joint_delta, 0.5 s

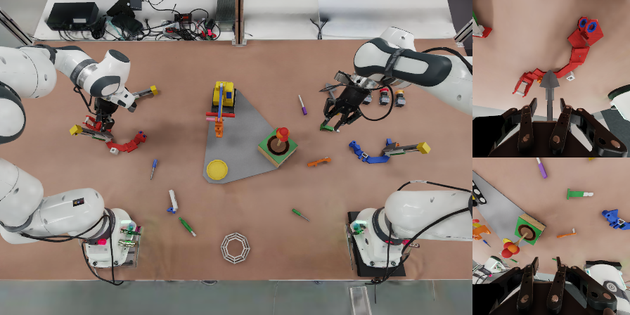R joints -13 -7 26 -136 29 107 9, 349 -334 230, -42 33 -85, -24 -94 -25, 41. L joints 17 12 -24 -133 37 112 26, 405 602 128, -33 52 -79, -84 -54 0, 52. Camera -83 20 1058, 34 0 -94, 0 -100 0

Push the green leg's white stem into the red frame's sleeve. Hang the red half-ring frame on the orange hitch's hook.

R432522437420640647699501 L497509500505501498495499
